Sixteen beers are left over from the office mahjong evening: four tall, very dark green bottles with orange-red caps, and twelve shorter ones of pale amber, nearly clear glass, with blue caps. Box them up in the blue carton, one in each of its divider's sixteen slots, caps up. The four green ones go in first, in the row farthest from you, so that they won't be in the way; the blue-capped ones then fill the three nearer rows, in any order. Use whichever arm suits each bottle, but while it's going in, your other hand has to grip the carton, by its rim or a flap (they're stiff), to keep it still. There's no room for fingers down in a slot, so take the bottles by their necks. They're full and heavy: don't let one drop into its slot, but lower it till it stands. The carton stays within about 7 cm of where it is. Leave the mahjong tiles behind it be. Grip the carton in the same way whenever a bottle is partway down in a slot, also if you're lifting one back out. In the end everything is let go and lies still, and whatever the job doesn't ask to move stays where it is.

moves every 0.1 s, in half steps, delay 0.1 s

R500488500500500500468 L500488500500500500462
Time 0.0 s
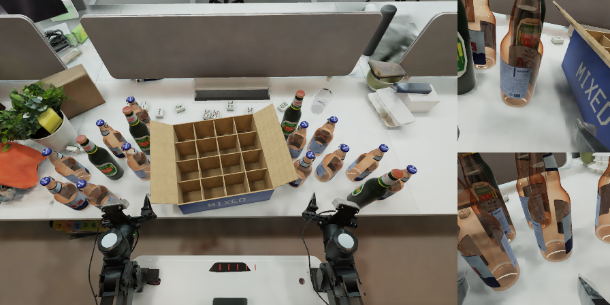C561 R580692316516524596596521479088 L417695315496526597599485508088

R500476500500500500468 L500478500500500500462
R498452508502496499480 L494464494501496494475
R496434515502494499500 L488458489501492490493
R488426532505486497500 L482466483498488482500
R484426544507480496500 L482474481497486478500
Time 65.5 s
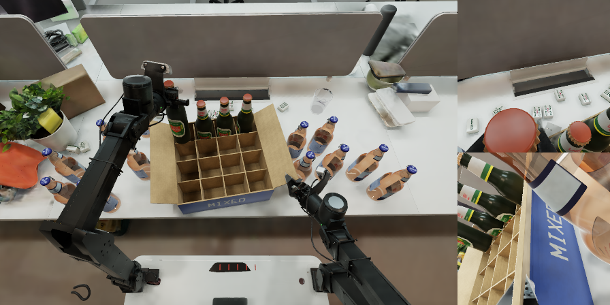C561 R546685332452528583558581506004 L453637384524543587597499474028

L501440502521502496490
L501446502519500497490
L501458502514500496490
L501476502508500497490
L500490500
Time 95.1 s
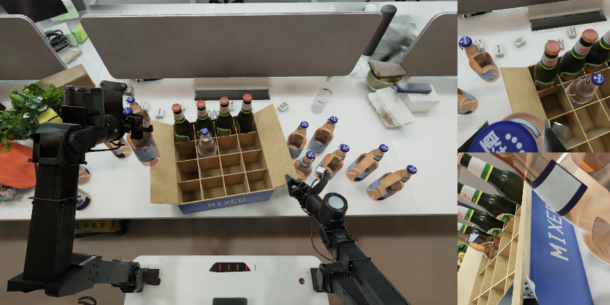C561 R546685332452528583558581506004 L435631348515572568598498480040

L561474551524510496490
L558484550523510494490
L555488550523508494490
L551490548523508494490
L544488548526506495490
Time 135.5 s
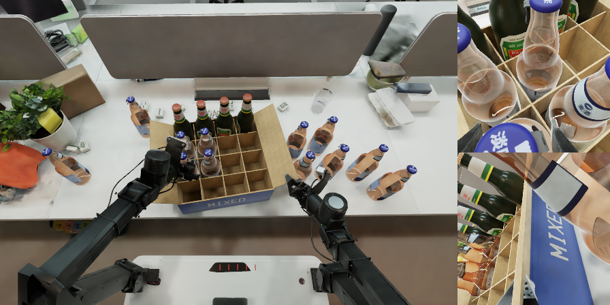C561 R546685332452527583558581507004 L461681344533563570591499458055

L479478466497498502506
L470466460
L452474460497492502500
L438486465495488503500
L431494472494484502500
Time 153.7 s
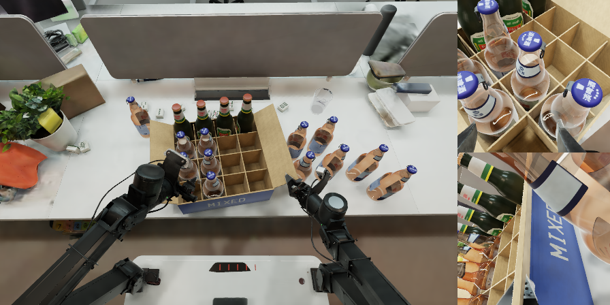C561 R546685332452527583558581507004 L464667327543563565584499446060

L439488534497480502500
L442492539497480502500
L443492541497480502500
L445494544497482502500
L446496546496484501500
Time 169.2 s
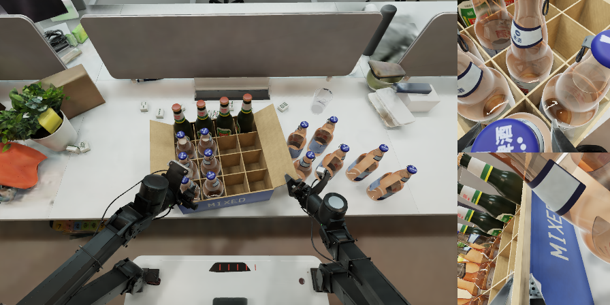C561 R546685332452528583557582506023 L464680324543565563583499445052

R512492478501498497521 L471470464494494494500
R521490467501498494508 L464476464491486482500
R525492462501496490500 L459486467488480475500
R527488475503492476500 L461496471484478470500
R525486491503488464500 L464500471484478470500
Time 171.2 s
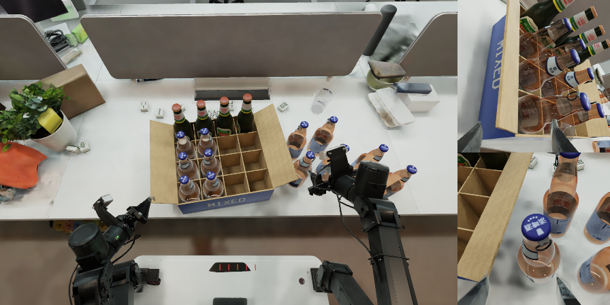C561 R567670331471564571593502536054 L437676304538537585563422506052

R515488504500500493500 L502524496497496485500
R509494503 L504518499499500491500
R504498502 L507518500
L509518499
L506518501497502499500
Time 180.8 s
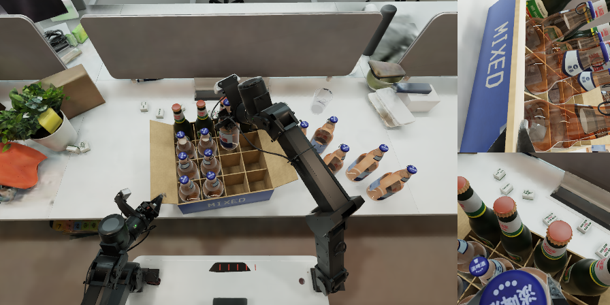C561 R495648371455565561580499560040 L444687314542535584556417506004

hold
hold
hold
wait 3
R499508498504500502490
R496514498508500504490
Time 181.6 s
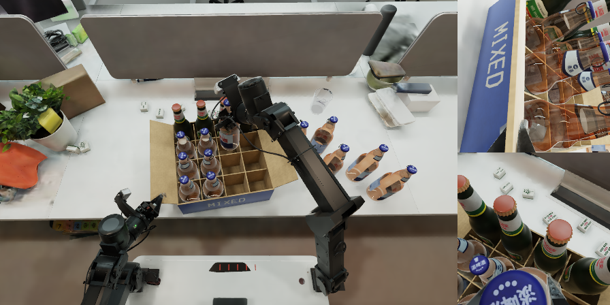C561 R496648371455566561580499561040 L444687314542535584556417506004

R496518501508500504490
R493516504507500503490
R494522506
R496528505
R494546506
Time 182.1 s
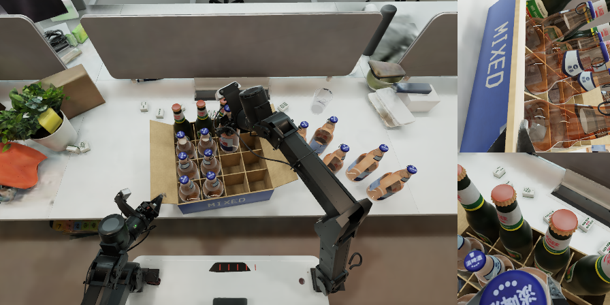C561 R496655370454564562579498561040 L444687314542535584556417506004

R494562506
R494568506
R494562506
R496540505
R495528503
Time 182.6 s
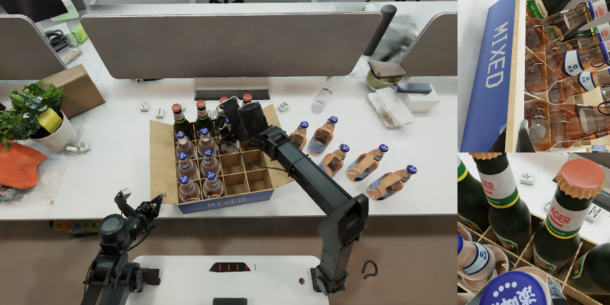C561 R496669370455565561580498561040 L444687314542535584556418506004

R495522503505500504490
R496522505
R495522503
R495518503
R495512503
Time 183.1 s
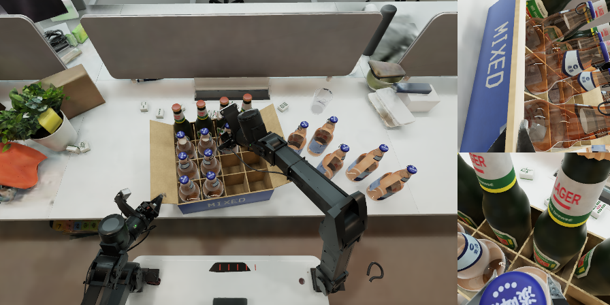C561 R496675370454564562580498561040 L444687314542535584556418506004

R496512505
R495514503
R497518502
R497520502
R497514502
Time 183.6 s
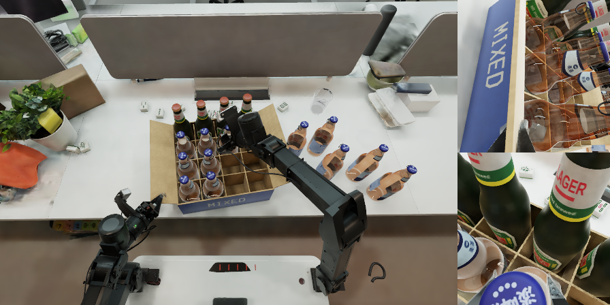C561 R496678370454563562580498561040 L444687314542535584556418506004

R495506503
R496504505
R496504505
R497506502
R497506502
R497506502
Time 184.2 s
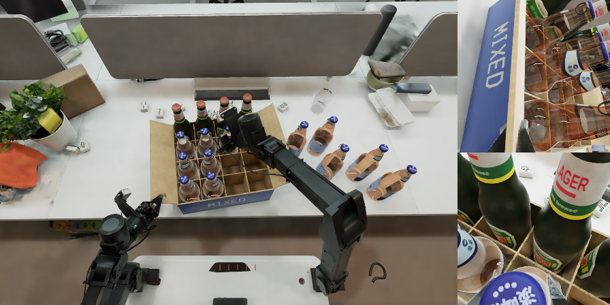C561 R496678371454563563580498561040 L444687314542535584556418506004

R498506501
R498506501
R500506500
hold
hold
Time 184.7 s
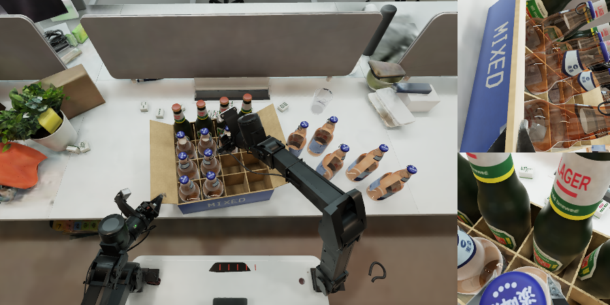C561 R496679371454563563580498561040 L444687314542535584556418506004

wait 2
R499512498497500499490
R501526497496500498490
R501524497496500498514
R501516497496500498513
R502516496494500499511
R512546482483500490500
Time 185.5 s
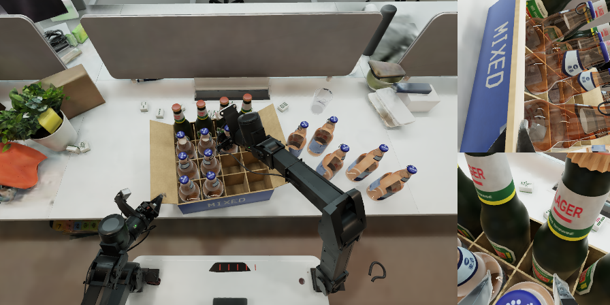C561 R494674374451555567580497561051 L444687314542535584556418506004

R516566477477500487500
R518568476476502485500
R521548474481502489511
R524524472486502490511
R532494469491502494506
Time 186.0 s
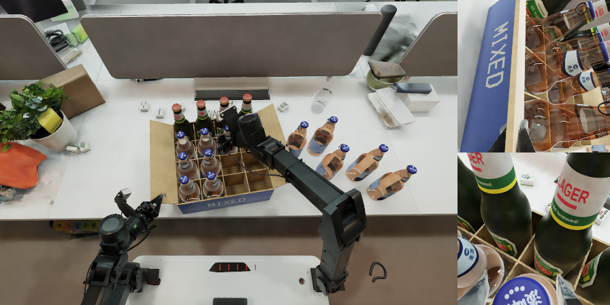C561 R495678371452560564579498561058 L444687314542535584556418506004

R538474467
R555486470495506496500
R570500475492510496500
R578508479491512494500
R578506484492514496500
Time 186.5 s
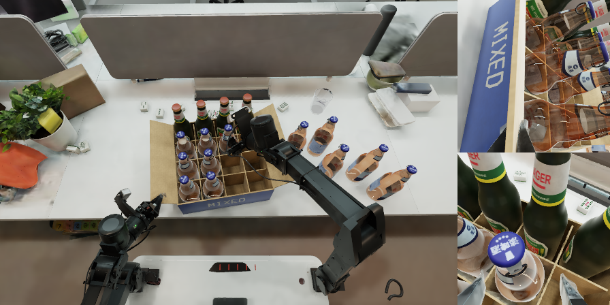C561 R507672366456560566583498556061 L444687314542535584556418506004

R577506485492514496500
R578508484492516496500
R578510484492516496500
R578510484492516496500
R579510485489518495500
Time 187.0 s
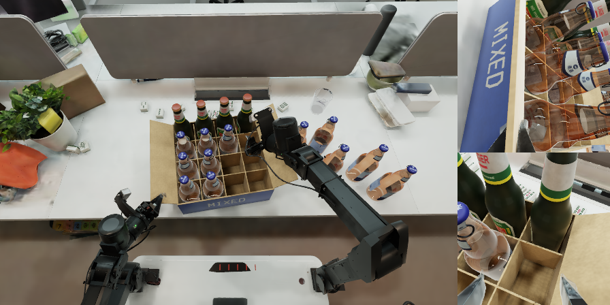C561 R524670364464561571589498546061 L444687314542535584556418506004

R579510485489518495500
R579512485491520497500
R578512484491520497500
R578512484491520497500
R578510484491520497500
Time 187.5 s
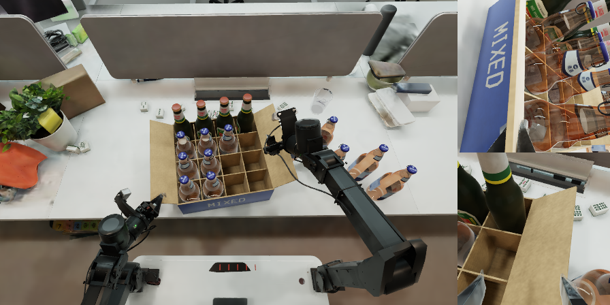C561 R540668363474562574594498535061 L444687314542535584556418506004

R579512485491520497500
R574512484489520498500
R550516485489514498500
R540516485492510498500
R539516486492510498500
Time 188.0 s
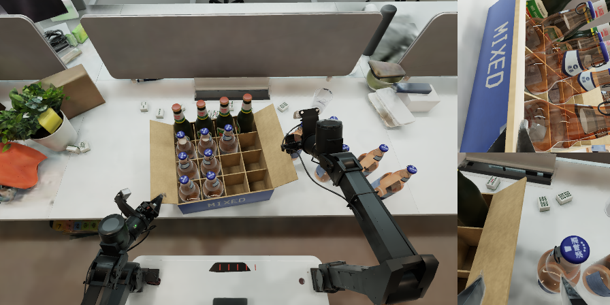C561 R555667363484563576598498522061 L444687314542535584556418506004

R539512486492510498500
R533512488492508498500
R523516487492506498500
R518516488492506498500
R518516488492504498500
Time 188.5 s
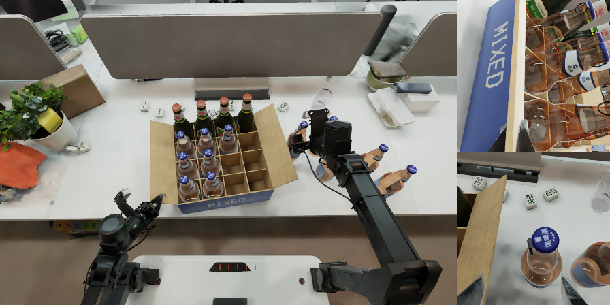C561 R561667362488563577599498516061 L444687314542535584556418506004

R521514488492506498500
R521514488492506498500
R518516488492506498500
R515516487492504498500
R511516488492502498500
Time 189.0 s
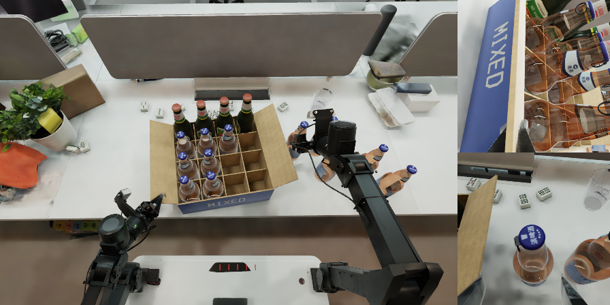C561 R565666362491562578599498513061 L444687314542535584556418506004

R507516488492502498500
R502516489492502498500
R502516489492500498500
R505516489492502498500
R502514492493500500500
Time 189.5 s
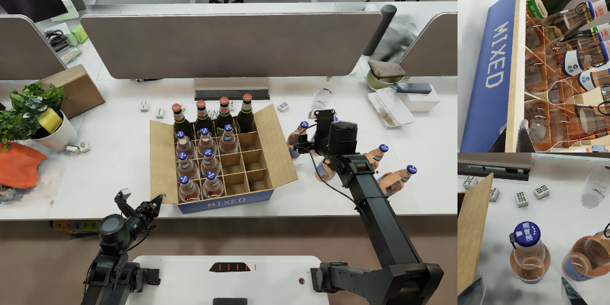C561 R566667361492564577599498512061 L444687314542535584556418506004

R501508494
R501504497
hold
hold
hold
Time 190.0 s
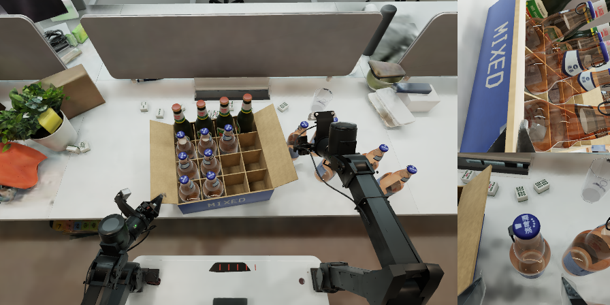C561 R566668360492566575599498512061 L444687314542535584556418506004

R498506508
R498512516
R498522533
R494528545
R492532553
R493530555
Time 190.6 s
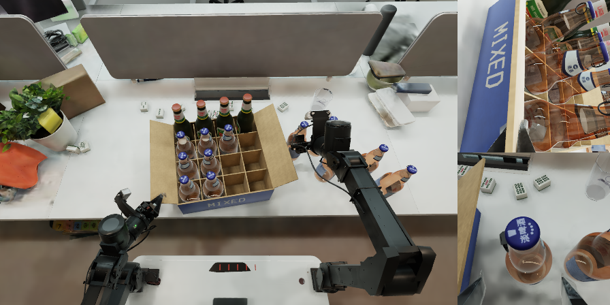C561 R566675365492567574599499512061 L444687314542535584556418506004

R493526555507502500500
R494524552506502501500
R496514541506502501495
R498506530504502499495
R499498517504502499460
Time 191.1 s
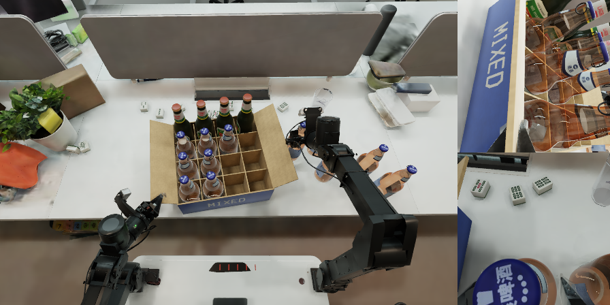C561 R564683375492567574599499512058 L444687314542535584556418506004

R499494510504502499460
R502492506503502501460
R503492505503502501460
R502494506503502501460
R501494504503502501460
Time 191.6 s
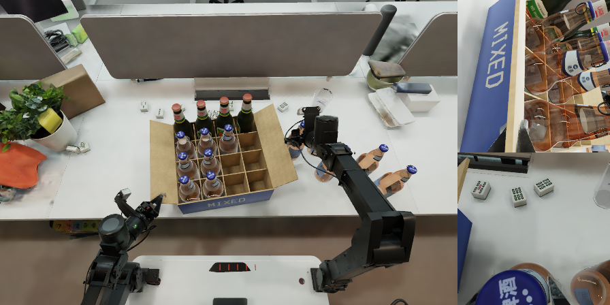C561 R564683376492566574599499512041 L444687314542535584556418506004

R499456510513502501490
R500418514523500502490
R501392512520500501490
R499366510520500501490
R498334511523500502490
R497318509526500502490
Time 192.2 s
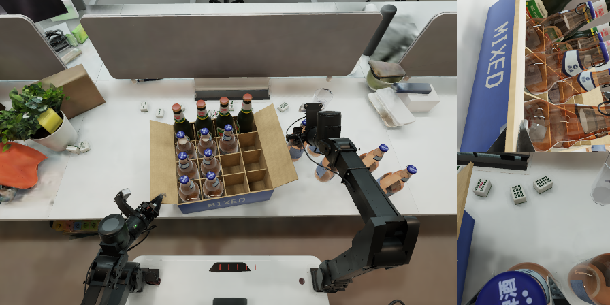C561 R564676375492570571599499512041 L444687314542535584556418506004

R497322499523500502490
R498332489518500502490
R497340481516500502490
R496346479516500502490
R490360471513500501490
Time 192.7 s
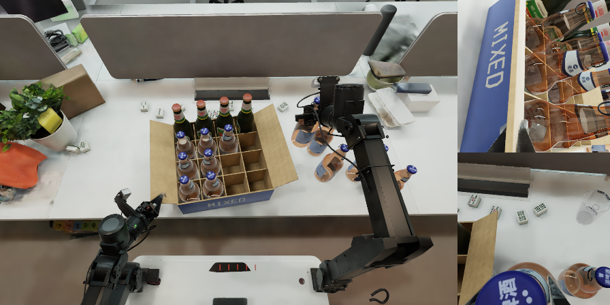C561 R565646372493568573599499511041 L444687314542535584556418506004

R483372461513498501490
R473396453513494501490
R468414452514492503490
R457434461514488503490
R451442466514486503490
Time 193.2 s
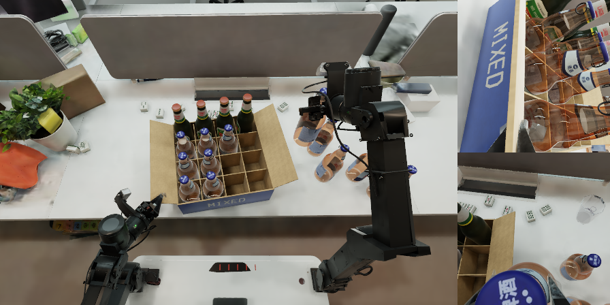C561 R560629362491570571599498514041 L444687314542535584556418506004

R438448484517484503490
R432452495519484504490
R430462513521484505490
R430472528521486505490
R433476540521488505490
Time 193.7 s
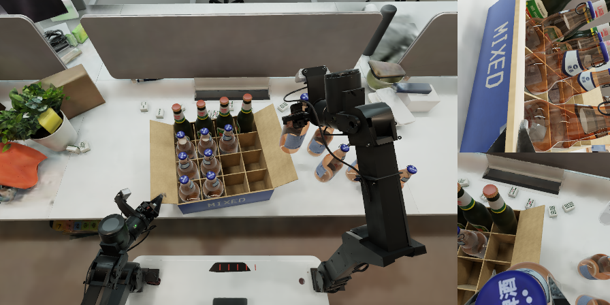C561 R545629357482571568596498527041 L444687314542535584556418506004

R434478545522488507490
R438478544520490508490
R439478546522492507490
R439480546522492507490
R442482546523492509490
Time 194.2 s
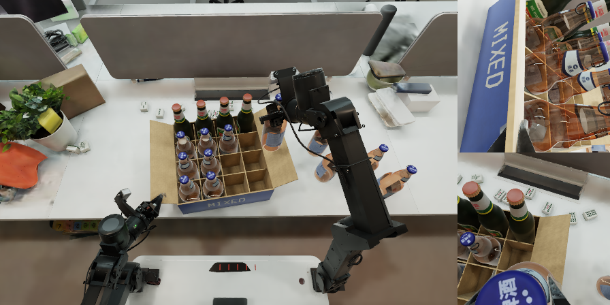C561 R531637364477572565594498535041 L444687314542535584556418506004

R445486547521494510490
R451488545521494510490
R466476535521496510490
R473472528521498510490
R475468527521498510490
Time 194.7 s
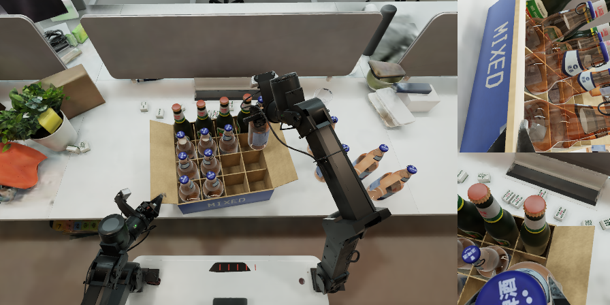C561 R522646370474573564592498539041 L444687314542535584556418506004

R475468527523498509490
R478464524521498510490
R481458522521498510490
R486456519521498510490
R488458518521498510490
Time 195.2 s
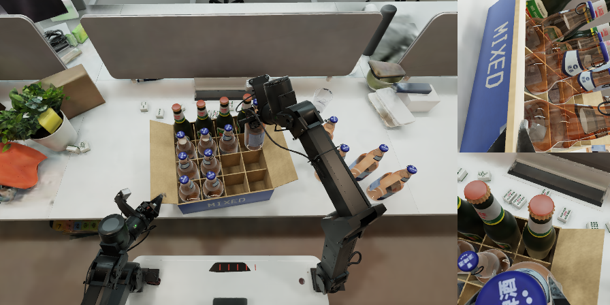C561 R519651373473573563592498540041 L444687314542535584556418506004

R490460517521498510490
R490454514521498510490
R492456513520500508490
R493448512523500509490
R494442513523500509490
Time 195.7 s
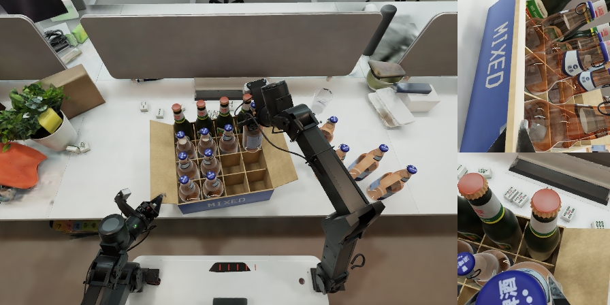C561 R518655373472573563591499541041 L444687314542535584556418506004

R493442512520500508490
R493442512520500508490
R493442512520500508490
R493442512520500508490
R493446512520500508490
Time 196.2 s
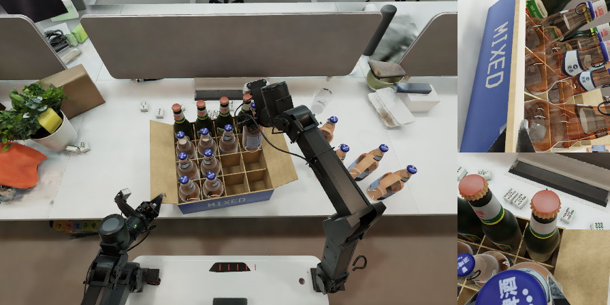C561 R518655374473572564591499541041 L444687314542535584556418506004

R496454508516500506490
R496470505511498505490
R498490501
hold
hold
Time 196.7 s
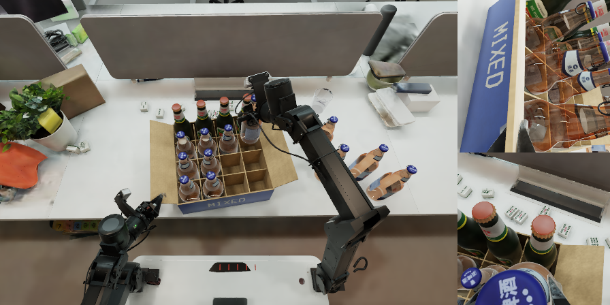C561 R517648375470565570591499540041 L444687314542535584556418506004

hold
hold
hold
hold
hold
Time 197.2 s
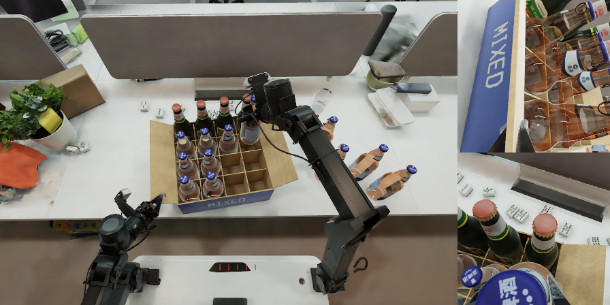C561 R517649375470566569591499541041 L444687314542535584556418506004

hold
R501506497
R500514493499500498490
R500520493
R502522496
R500530500
R499538503
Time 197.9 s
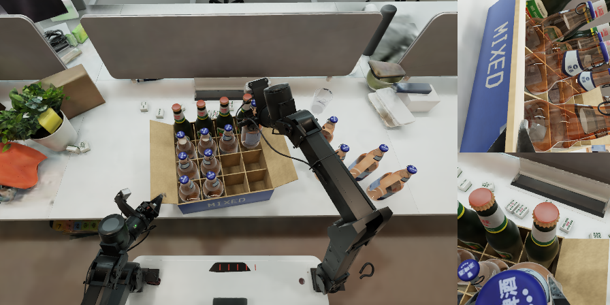C561 R517653373470566568591499541041 L444687314542535584556418506004

R498554504
R498566504
R498570504
R499562506
R499536506
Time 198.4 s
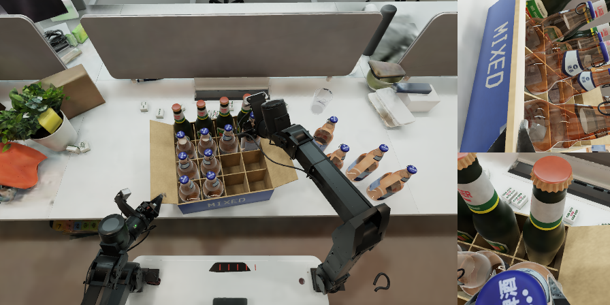C561 R517668373470567568591499541041 L444687314542535584556418506004

R498528504
R496524505
R498528504
R499526503
R499522503
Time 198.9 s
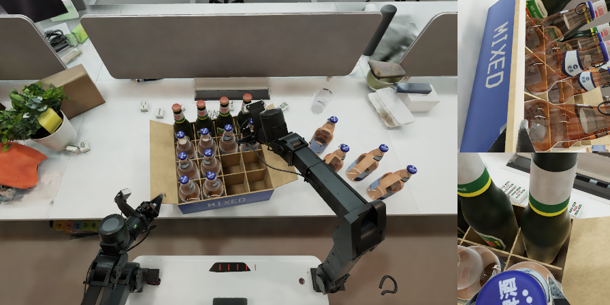C561 R517675373470566569591499541041 L444687314542535584556418506004

R498514504
R499514506
R499518506
R499522503
R499524503
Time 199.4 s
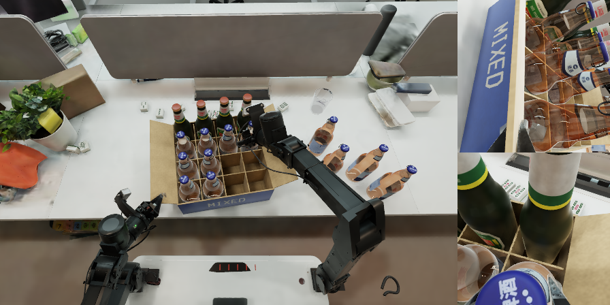C561 R517678373470565569591499541041 L444687314542535584556418506004

R499518503
R499512503
R499508503
R499510503
R499510503
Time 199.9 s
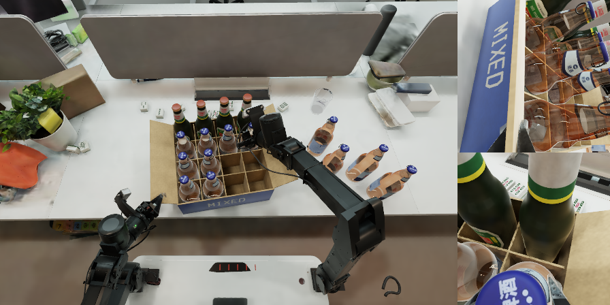C561 R517679373470565569591499541041 L444687314542535584556418506004

R499510503
R499508503
R499506503
hold
hold
hold
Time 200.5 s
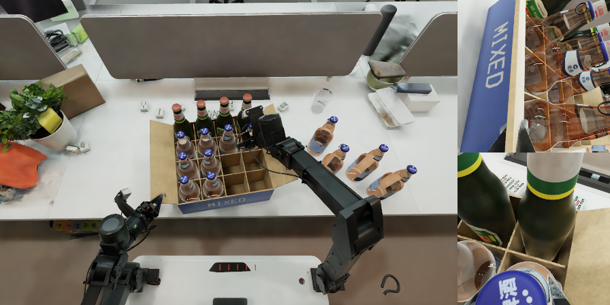C561 R517681373470566569591498541041 L444687314542535584556418506004

hold
R502510499497500499490
R502524499496500498490
R502520499496500498514
R502516496496500498513
R504516495496500498511
R510548479483500492500
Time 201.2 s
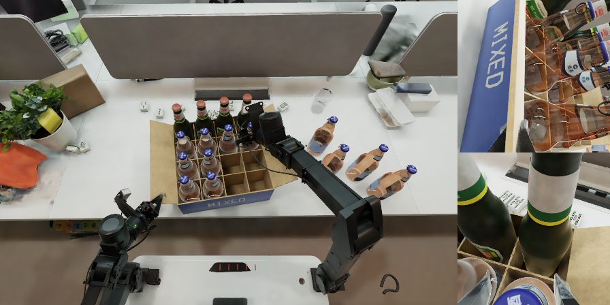C561 R516675377468559574591498541052 L444687314542535584556418506004

R513568472475500488500
R514570471475500488500
R515552466479500490509
R517522467486500493509
R522488461491500497506
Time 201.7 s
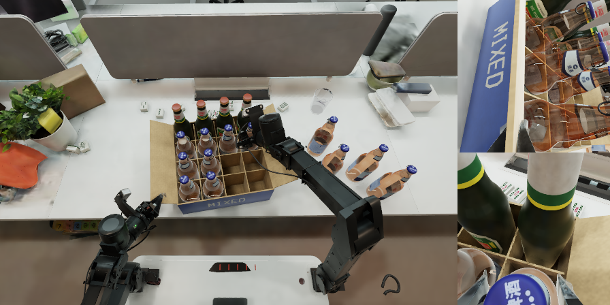C561 R517680374470564571591498541058 L444687314542535584556418506004

R529470457
R545482453493504497500
R558498454493506497500
R568506457493506497500
R569506459493506497500
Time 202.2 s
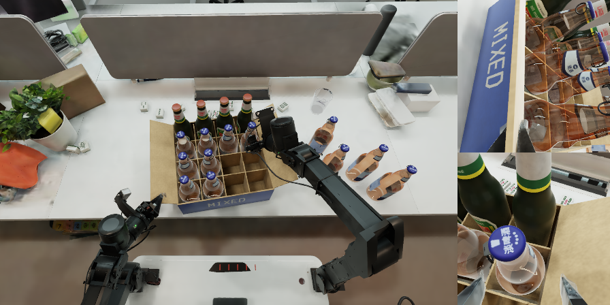C561 R525673366472564572592498538061 L444687314542535584556418506004

R566506458493506497500
R566508458492506498500
R564508459492506498500
R565510461492506498500
R564510459492506498500
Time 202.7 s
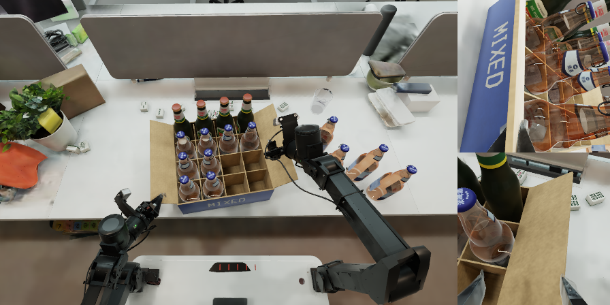C561 R541671359477563574595498532061 L444687314542535584556418506004

R566510458492506498500
R566510458493508500500
R564512459493508500500
R563514460493510500500
R563512460492510498500
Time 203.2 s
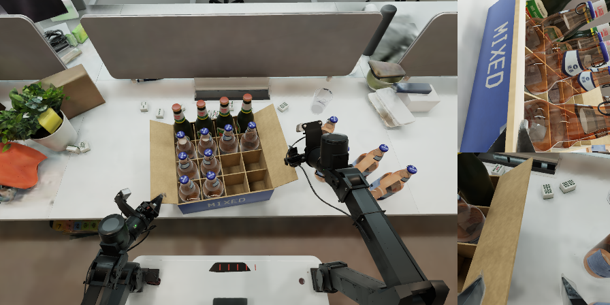C561 R557669352483563576597498524061 L444687314542535584556418506004

R563512460493510500500
R564512459491510501500
R563514460491512501500
R561512462491514501500
R562512463491516501500
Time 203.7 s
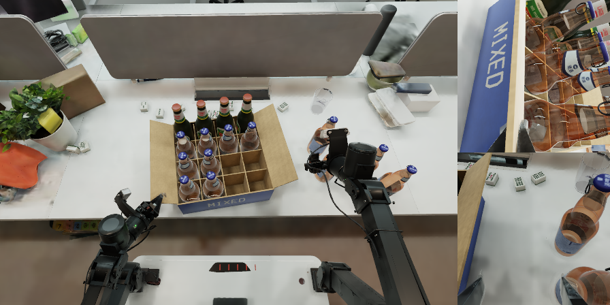C561 R573668345492563577599497513061 L444687314542535584556418506004

R559512465492514503500
R537516473492508503500
R528516477492508503500
R525514481492508503500
R529514478491510504500
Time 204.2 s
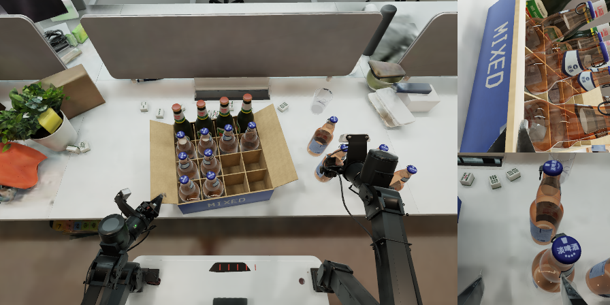C561 R586667341501563578600497500061 L444687314542535584556418506004

R523514480491508504500
R513514484492504503500
R508510487495502503500
R508510487495502503500
R511512488493504504500
